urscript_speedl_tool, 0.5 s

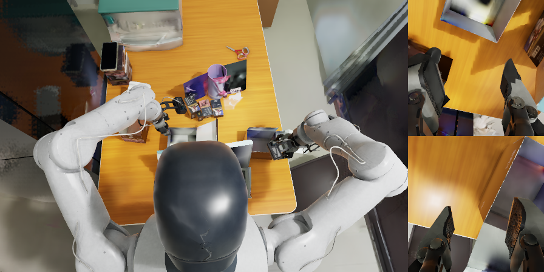R 290 1076 365, -48 87 -12, -36 -7 93, 55. L -171 1013 453, 16 98 6, 39 0 -92, 54. Camera 1242, -1 93 38, 100 1 0

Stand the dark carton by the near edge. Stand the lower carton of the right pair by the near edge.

speedl(in_tool([-0.027, 0.016, 0.011, -0.15, 0.05, 0.38]), a=5) # right
rq_move(137) # right
speedl(in_tool([0.037, -0.042, 0.080, -0.06, -0.03, 0.39]), a=5) # left
rq_move(140) # left
